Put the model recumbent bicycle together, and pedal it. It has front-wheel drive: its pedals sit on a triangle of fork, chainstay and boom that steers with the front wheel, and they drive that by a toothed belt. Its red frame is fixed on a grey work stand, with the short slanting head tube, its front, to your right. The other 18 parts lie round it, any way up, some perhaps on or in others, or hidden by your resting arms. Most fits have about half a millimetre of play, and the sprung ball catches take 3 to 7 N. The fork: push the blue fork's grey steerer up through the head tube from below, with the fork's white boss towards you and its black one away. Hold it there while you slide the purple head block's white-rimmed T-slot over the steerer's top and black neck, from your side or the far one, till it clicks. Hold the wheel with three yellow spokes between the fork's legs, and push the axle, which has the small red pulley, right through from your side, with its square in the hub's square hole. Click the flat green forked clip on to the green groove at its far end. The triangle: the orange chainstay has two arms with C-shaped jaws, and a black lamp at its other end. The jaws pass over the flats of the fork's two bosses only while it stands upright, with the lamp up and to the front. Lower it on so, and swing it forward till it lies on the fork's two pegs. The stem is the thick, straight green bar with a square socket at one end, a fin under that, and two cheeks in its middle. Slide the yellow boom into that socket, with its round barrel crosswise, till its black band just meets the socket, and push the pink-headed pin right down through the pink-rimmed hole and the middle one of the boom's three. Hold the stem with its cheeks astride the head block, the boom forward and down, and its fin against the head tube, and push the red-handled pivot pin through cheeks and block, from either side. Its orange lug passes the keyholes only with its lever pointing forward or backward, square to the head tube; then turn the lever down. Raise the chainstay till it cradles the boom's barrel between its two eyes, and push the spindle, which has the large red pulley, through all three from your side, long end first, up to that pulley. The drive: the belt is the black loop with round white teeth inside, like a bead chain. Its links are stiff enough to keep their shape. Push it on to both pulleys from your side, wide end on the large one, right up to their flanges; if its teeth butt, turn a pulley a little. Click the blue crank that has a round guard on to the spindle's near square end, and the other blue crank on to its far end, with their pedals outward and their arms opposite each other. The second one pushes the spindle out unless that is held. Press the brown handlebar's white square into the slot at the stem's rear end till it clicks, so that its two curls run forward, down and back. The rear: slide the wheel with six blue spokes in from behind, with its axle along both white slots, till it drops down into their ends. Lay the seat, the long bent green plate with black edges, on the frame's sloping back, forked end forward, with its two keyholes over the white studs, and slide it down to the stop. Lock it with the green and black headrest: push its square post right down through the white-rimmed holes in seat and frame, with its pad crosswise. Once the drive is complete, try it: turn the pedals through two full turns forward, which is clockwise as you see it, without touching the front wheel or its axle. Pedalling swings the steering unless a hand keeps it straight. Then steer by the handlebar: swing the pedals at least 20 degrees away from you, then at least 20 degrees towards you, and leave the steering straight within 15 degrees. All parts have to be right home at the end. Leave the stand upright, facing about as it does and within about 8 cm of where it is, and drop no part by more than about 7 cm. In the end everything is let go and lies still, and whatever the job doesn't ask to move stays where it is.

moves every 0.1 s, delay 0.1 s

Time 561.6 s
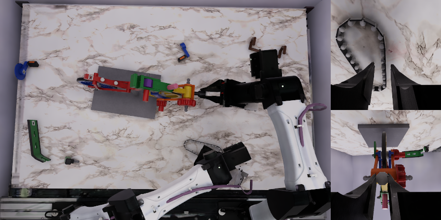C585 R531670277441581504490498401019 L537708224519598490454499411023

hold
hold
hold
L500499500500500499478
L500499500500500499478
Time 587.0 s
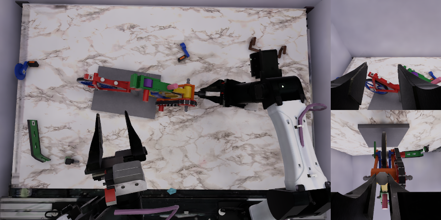C585 R531670277441581504490498401019 L473607259486483598598513517046

L473503514500495485500
L469506517500493484500
L471509518501494483500
L474508516501494485500
L472511519501493485500
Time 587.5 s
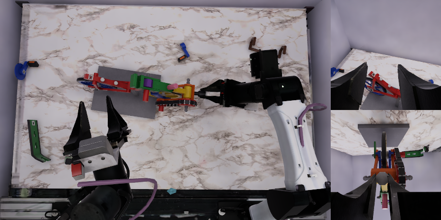C585 R531670277441581504490498401019 L461611268471488595596496529046

L475515520500494485500
L477516521500494487500
L475522524499493487500
L476525524499493487500
L477525523499493487500
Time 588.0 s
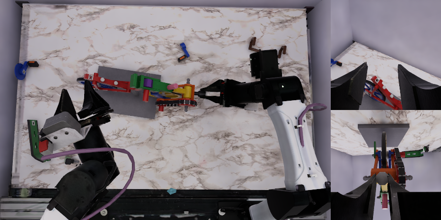C585 R531670277441581504490498401019 L450616276459492591590480539046

L474526523499492487500
L474526522500492487500
L474526521500492487500
L472528520500491487500
L472529520500491487500
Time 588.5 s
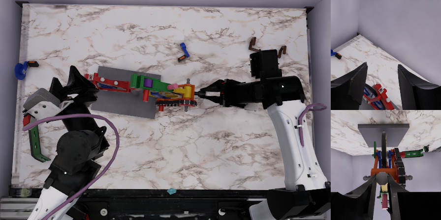C585 R531670277441581504490498401019 L439626285447500585580468550046

L472528519500491488500
L472530518500491489500
L471530516500491489500
L472529515500491489500
L471530514500490489500
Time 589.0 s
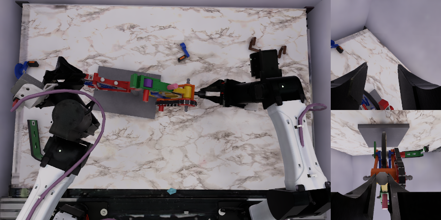C585 R531670277441581504490498401019 L428637293437508578568458560046

L470531513500490489500
L471531511500490490500
L470533510499490490500
L470533509500490491500
L471531508500490491500
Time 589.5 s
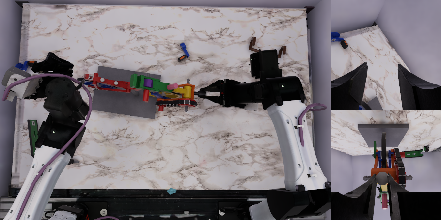C585 R531670277441581504490498401019 L416649298430516569555451567046

L470533506500489491500
L469534506499489491500
L470533505500489492500
L470534503499489492500
L470536501499489493500
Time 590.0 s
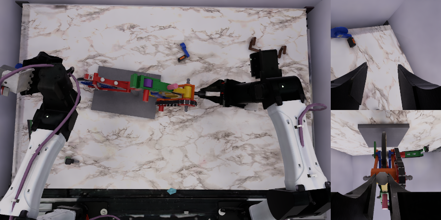C585 R531670277441581504490498401019 L406661302424524561542447574046

L471534500499489493500
L470535499499489493500
L470536498499488493500
L472534498499489493500
L472536496499488494500
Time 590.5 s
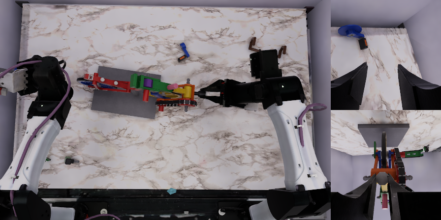C585 R531670277441581504490498401019 L395675303419532550527445579046

L473536494499489494500
L475534493499489495500
L481525493499492496500
L484520493499492497500
L487516493499493498500
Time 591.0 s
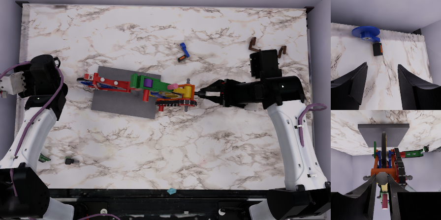C585 R531670277441581504490498401019 L385689302417539540513444582046

L487515494499494498500
L487516492498494499500
L488514492497495499500
L490511492497495499500
L491510493497496500500
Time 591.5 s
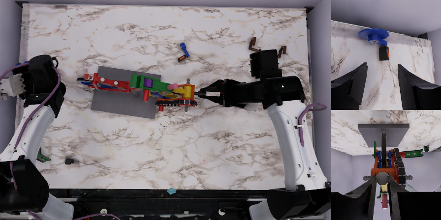C585 R531670277441581504490498401019 L382694302416541536507443582046

L491509493498496500500
L491510493497496500500
L492510493498496500500
L494507494498497500500
L495504494498497501500
